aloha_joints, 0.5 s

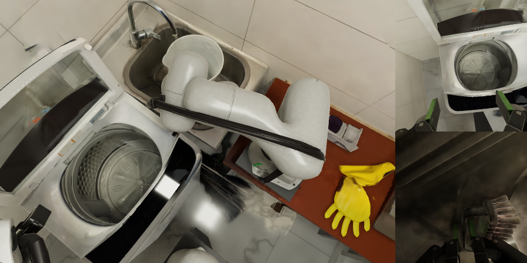R joints 23 85 -30 -126 -21 205 -34, 339 -428 -172, 2 -38 -92, 95 -27 13, 18. L joints 5 -64 6 -161 2 127 11, 349 310 521, 49 2 -87, -1 -100 -3, 87. Camera 98 56 1052, 17 -23 -96, -80 -60 0
[0.093, -1.112, 0.101, -2.807, 0.032, 2.216, 0.195, 1.00, 0.409, 1.487, -0.525, -2.193, -0.366, 3.574, -0.588, 0.20]

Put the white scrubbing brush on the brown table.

[0.093, -1.112, 0.101, -2.807, 0.032, 2.216, 0.195, 1.00, 0.418, 1.484, -0.525, -2.200, -0.363, 3.572, -0.587, 0.00]
